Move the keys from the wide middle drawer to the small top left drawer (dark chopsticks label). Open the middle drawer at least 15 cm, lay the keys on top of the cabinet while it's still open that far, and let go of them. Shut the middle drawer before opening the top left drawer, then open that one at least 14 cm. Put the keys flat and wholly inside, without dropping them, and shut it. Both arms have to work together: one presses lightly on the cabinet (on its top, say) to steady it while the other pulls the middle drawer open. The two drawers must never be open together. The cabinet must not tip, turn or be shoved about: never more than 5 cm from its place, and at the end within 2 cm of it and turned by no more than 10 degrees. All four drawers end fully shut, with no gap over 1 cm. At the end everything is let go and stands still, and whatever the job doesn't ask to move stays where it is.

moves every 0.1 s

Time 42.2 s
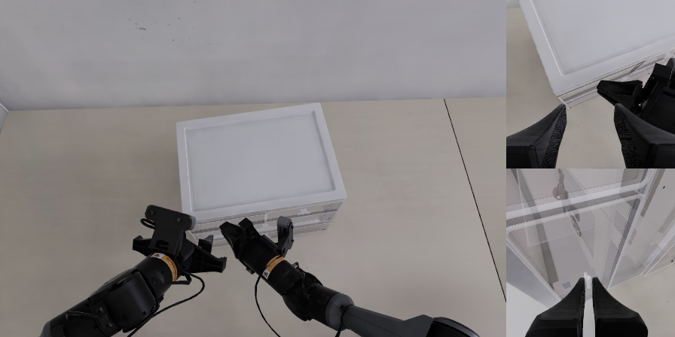C565 R481692310431531565506592462007 L470669298523579557596491475049

R496501510 L500491501
R497501505501500500519 L500493501
R497502505501500500519 L500496501
R497500505502499499513 L500498501
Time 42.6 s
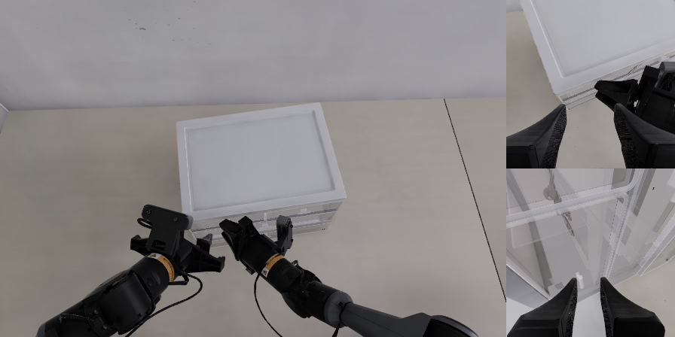C565 R481694310431534564507591459024 L470667298524578558596490474049

R497496507504499500500
R497496507505499500500
R497496507505499500500
R504493501505499500500
R510490494505499500500
R521485483505499499528
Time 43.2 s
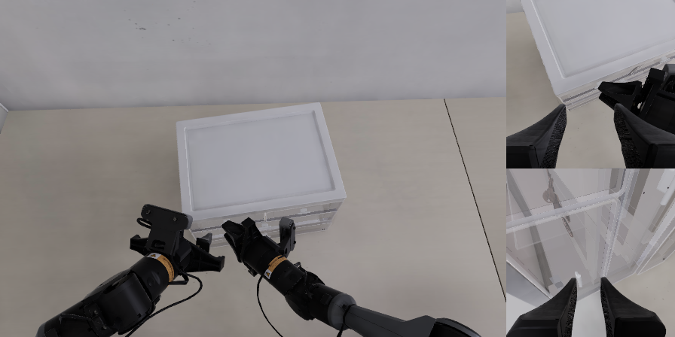C565 R484694308432536564506590457031 L470667298523578558596490475049

R527480474505499499528
R522475477507498500530
R513470484510497502517
R504472494511497502508
